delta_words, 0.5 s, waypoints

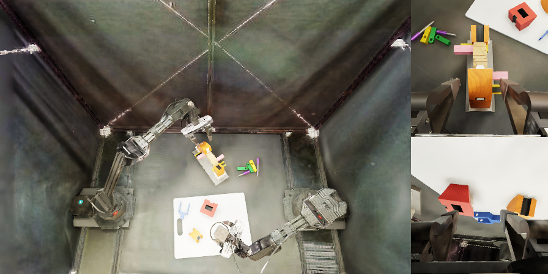R 66 1150 105, -49 74 47, -49 21 -85, 56. L -7 1061 490, 30 84 -45, -83 0 -56, 56. Camera 1247, 0 90 44, 100 0 0

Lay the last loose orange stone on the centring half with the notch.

R left 59 down 46 near 60 tipaway 5 cw 6 tipleft 18 open 1 L tipaway 0 open 1
